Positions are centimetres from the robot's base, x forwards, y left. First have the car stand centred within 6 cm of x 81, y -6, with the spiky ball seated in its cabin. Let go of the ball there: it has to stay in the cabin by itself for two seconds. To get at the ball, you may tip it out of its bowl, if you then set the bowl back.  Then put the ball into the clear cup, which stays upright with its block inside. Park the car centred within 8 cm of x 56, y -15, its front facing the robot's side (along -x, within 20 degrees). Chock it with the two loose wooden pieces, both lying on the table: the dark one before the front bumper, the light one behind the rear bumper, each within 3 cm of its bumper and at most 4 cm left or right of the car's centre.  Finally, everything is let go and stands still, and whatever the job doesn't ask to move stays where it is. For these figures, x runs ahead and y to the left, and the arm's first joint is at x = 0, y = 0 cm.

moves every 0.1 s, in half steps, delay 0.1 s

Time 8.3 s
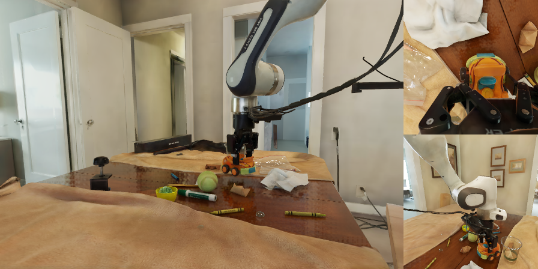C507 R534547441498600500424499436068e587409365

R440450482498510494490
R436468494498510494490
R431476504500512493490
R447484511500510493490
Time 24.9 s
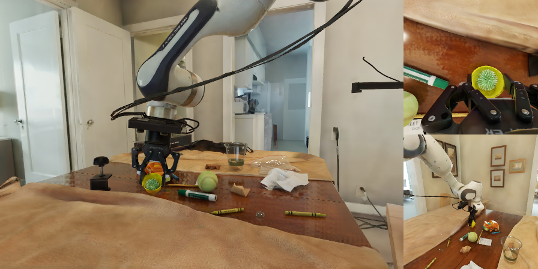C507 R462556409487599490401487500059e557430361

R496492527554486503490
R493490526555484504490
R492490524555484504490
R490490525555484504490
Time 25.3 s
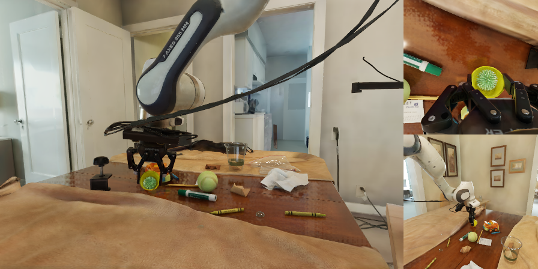C507 R460555413486598513401487492059e554429353

R486492523554484505490
R482498524554482505490
R480502525553482504490
R479504526554480503490
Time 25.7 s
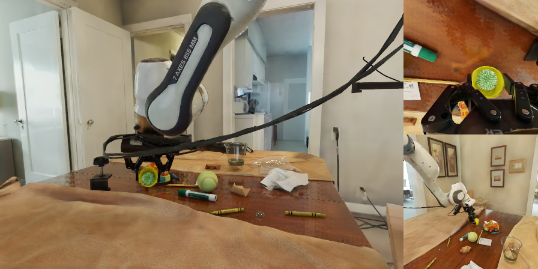C507 R458554417483591538402489482059e550431341

R476504525553480504490
R478504517540484503490
R480508513535484503490
R481508515533484503490
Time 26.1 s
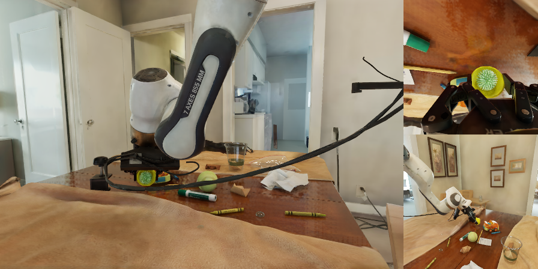C507 R456554420480580556403494475059e544439328

R480506518535484503490
R484508513527486501490
R486512507529486500490
R486516504530484502490
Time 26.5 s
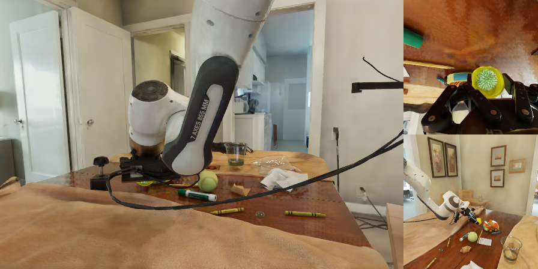C507 R455555422477571566404497471059e541448319

R485512503527484501490
R488512500520486501490
R492508498512490500490
R492502498506492501490
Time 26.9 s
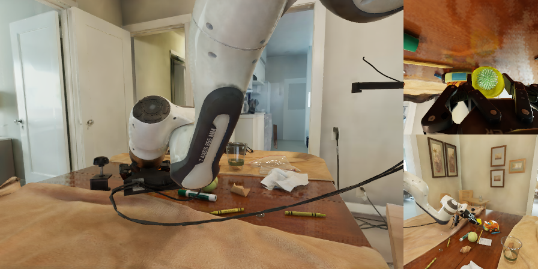C507 R454557423475563573405500467059e539457312

R490498499503492501490
R489498498501492502490
R493502497500494500490
R498504497
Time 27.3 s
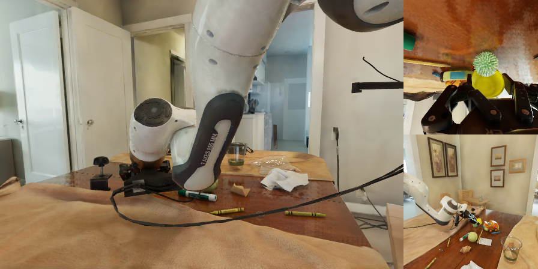C507 R453556423473562574406499466059e539459311

R501504497
R501504497
hold
hold
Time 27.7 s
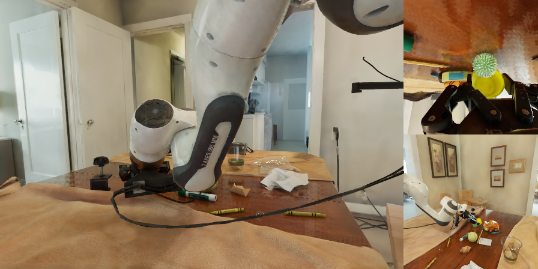C507 R453557423472562574407500464059e539459311

hold
hold
R502494499487504499490
R502488496476506499490
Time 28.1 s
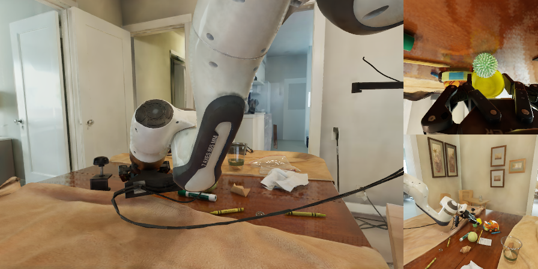C507 R453557423472562573407500464059e539458312

R506480491460510497490
R508470487449514495490
R513466480442514495490
R515462471440514496490
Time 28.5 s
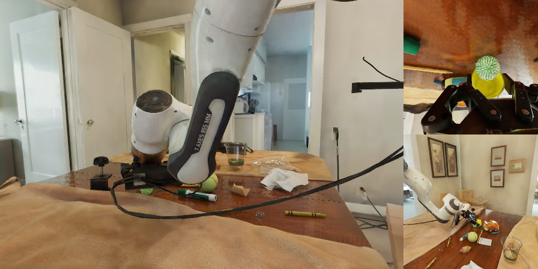C507 R454558422476573564405496469059e541449322

R520468465440514496490
R524476460440514496490
R528486458442514495490
R530494459442514495490
